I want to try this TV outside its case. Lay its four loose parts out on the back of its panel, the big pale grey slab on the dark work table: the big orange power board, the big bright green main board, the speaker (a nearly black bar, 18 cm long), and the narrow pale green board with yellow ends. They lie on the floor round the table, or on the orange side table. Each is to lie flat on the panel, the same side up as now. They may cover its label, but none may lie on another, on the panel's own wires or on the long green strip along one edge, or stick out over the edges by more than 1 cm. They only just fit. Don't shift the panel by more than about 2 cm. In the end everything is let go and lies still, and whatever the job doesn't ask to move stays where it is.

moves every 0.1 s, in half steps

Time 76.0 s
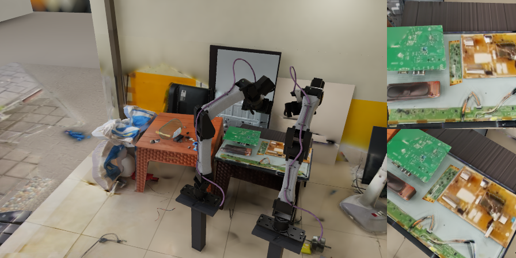C530 R622677596485567573598499521089 L582677604530566569592500460088

hold
hold
hold
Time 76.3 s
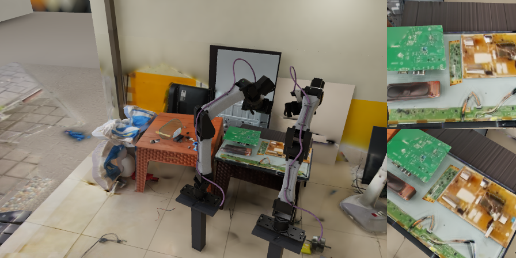C530 R622677596485567573598499521089 L582678604530566569592500460088

done
